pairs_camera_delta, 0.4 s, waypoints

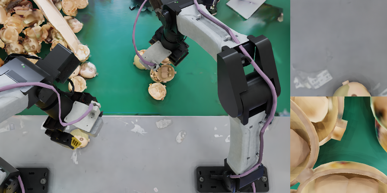R 64 -130 913, -8 27 96, -72 -68 13, 52. L -149 76 738, 41 54 73, -40 83 -38, 75. Camera 849, 6 -28 -96

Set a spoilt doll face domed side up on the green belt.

R: position x=+0 y=-12 z=-26 rotation rx=+2.3 ry=-4.0 rz=+4.4 grip=-11 | L: position x=+11 y=-9 z=-11 rotation rx=-1.2 ry=+3.2 rz=-3.3 grip=+1
